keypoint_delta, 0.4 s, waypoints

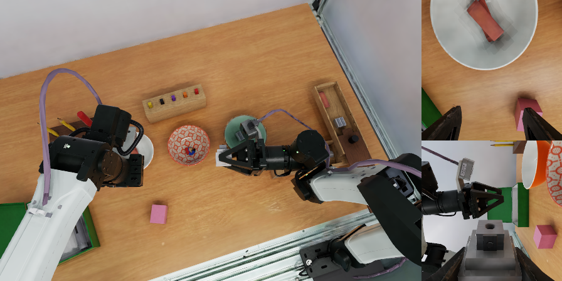R 31 611 151, -100 1 -3, 1 100 -2, 36. L -196 629 121, -5 99 10, 100 5 1, 53. Camera 759, 0 95 31, 100 0 0

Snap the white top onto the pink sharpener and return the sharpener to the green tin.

R500500500500511500500489500 L553551440512500468503504478
